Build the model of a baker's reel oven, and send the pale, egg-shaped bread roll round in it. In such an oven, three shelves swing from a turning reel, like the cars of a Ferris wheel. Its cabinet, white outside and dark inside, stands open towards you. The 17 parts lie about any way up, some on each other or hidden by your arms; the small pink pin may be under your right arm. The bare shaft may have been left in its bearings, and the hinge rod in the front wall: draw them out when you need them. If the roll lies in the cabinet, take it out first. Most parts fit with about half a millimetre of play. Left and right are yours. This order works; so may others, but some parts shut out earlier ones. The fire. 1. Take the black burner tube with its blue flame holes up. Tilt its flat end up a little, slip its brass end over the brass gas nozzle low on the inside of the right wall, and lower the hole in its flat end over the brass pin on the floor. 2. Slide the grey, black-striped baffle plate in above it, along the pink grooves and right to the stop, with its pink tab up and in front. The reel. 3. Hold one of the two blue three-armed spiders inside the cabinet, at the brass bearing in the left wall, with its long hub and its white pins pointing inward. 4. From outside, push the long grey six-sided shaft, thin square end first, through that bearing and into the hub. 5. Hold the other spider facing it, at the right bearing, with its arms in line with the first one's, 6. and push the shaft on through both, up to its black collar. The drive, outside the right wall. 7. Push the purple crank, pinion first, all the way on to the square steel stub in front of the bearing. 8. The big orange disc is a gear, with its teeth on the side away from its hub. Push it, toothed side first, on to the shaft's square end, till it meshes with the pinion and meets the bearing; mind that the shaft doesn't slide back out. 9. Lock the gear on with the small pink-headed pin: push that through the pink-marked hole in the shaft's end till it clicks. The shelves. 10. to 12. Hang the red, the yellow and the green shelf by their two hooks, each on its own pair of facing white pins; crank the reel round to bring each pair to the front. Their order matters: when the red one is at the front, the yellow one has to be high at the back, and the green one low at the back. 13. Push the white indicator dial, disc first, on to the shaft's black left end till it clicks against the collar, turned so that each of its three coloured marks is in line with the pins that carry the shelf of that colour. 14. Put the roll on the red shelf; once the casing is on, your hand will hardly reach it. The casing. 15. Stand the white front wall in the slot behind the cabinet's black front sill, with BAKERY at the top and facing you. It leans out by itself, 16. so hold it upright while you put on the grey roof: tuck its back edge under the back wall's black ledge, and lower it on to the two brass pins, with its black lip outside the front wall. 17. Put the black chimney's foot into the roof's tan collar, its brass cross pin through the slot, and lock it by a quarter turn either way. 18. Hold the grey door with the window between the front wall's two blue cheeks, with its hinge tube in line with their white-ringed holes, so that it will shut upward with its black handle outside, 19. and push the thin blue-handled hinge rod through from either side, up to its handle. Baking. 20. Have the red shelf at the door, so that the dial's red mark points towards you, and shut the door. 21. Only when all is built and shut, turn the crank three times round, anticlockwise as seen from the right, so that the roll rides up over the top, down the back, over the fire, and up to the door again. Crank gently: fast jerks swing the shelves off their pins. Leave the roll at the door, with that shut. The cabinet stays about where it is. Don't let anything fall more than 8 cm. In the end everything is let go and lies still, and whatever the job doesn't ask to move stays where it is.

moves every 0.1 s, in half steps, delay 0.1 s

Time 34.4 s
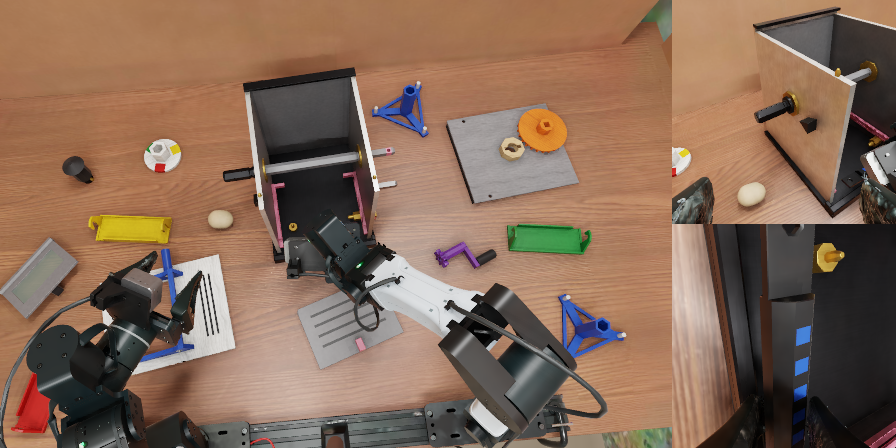C570 R493728320477584550494448585019 L442671292537524590592504461070

R479478539507500509490
R481478535506500506490
R482476533506500506490
R481474535507500509490
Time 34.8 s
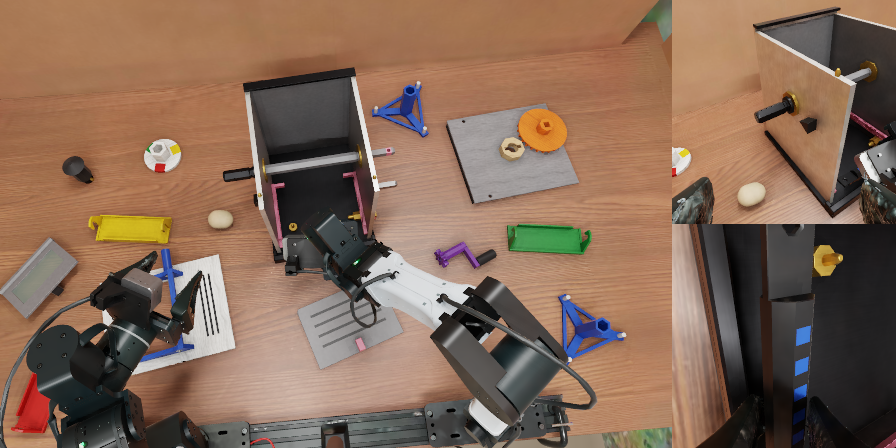C570 R492730321477584550494447585019 L442671292537524590592504461070

R484472531507500509490
R486470529506500506490
R486470527506500506490
R486470527506500506490
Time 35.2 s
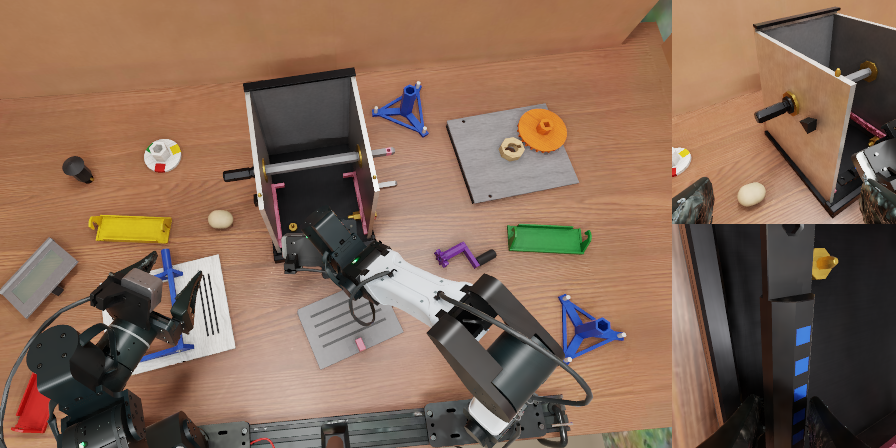C570 R492730322477583551495447585019 L442671292537524590592504461070

R488472525506500506490
R488472525506500506490
R488472525506500506490
R488472525506500506490
R488472525506500506490
R489476519504498504490
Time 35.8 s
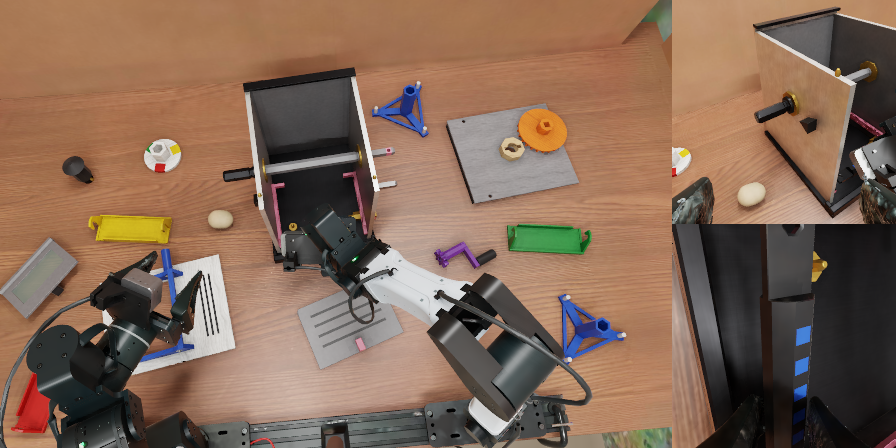C570 R491729324476582552496446584019 L442671292537524590592504461070

R493484510
R496492502
hold
hold
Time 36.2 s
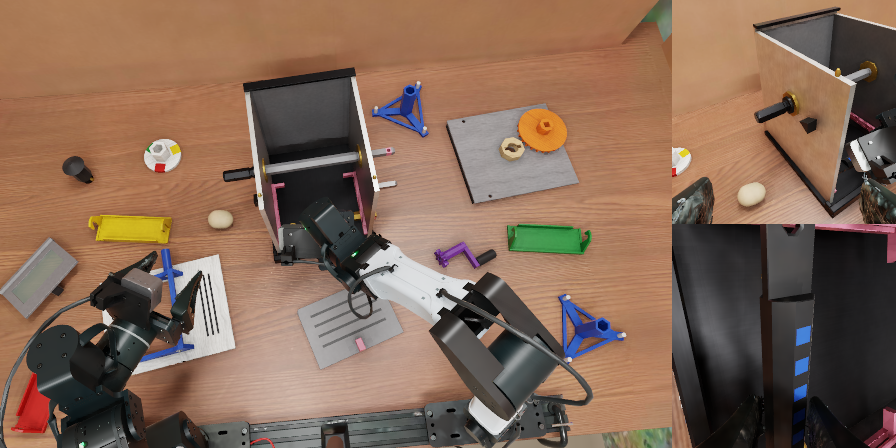C570 R490727325475581553496445583019 L442671292537524590592504461070

hold
hold
R500496502
hold
hold
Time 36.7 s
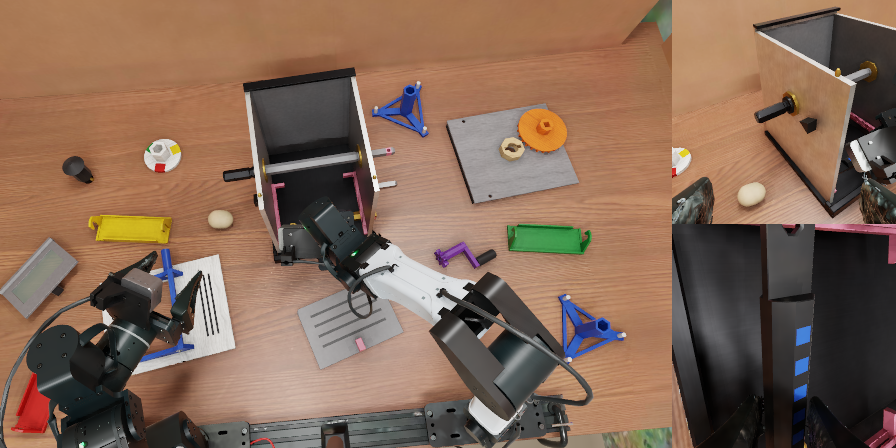C570 R490727325475581552495445583019 L442671292537524590592504461070

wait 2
R500498502
R498500504
R497502510502502502490
R497504516
R496508522
R494508526
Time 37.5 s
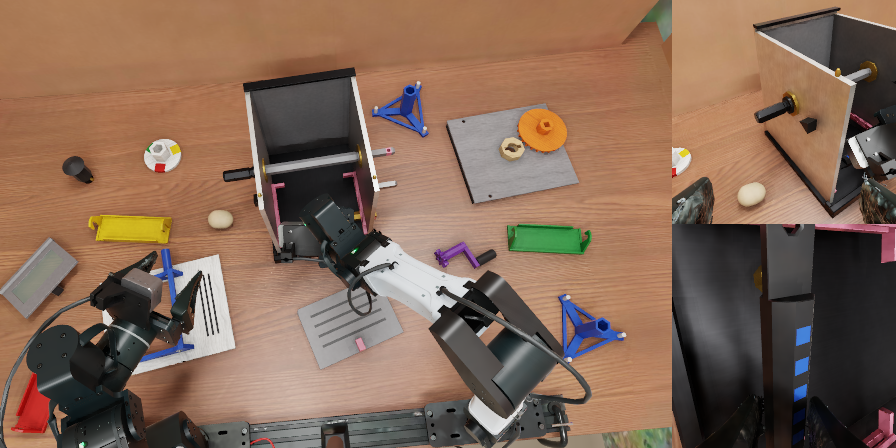C570 R490727327475581553496445583019 L442671292537524590592504461070

R492510525502502502490
R492512522
R495510514
R497512510
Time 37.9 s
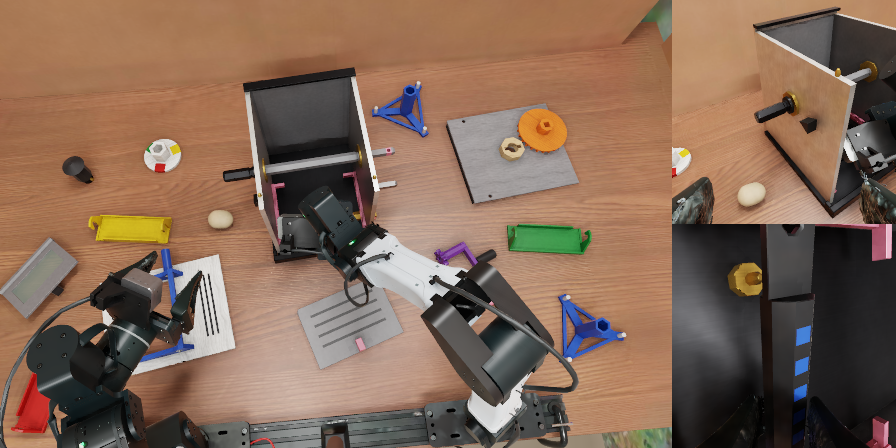C570 R489728331475581553497445583019 L442671292537524590592504461070

R497514510
R497512508
R500514506
R500514504
